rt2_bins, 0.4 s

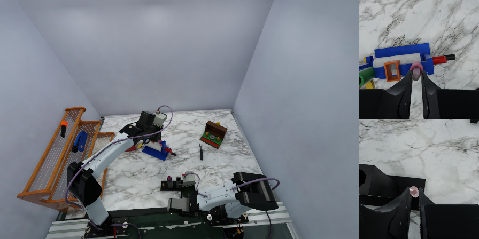R 159 -111 45, 89 1 -45, 3 -100 2, 12. L 393 30 192, 57 -39 -72, -57 -82 0, 12. Camera -111 -68 879, 67 -4 -74, -8 -100 -2

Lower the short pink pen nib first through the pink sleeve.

0 128 128 124 132 129 128 225 128 128 128 128 128 128 225
